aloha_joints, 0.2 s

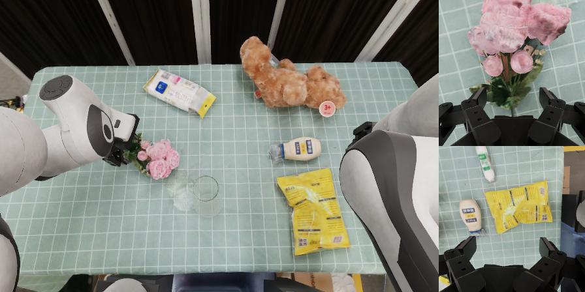R joints 0 -41 -1 -153 -1 112 45, 332 -259 318, 0 0 -100, -100 2 0, 85. L joints 4 5 4 -149 -17 152 76, 429 299 86, -1 -13 -99, -99 13 -1, 72. Camera 157 4 858, 36 3 -93, 7 -100 0
[0.064, 0.095, 0.072, -2.597, -0.294, 2.648, 1.318, 0.84, -0.007, -0.712, -0.011, -2.664, -0.014, 1.952, 0.792, 1.00]

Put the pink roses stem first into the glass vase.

[0.058, 0.149, 0.046, -2.602, -0.341, 2.707, 1.339, 0.84, -0.007, -0.712, -0.011, -2.664, -0.014, 1.952, 0.792, 1.00]
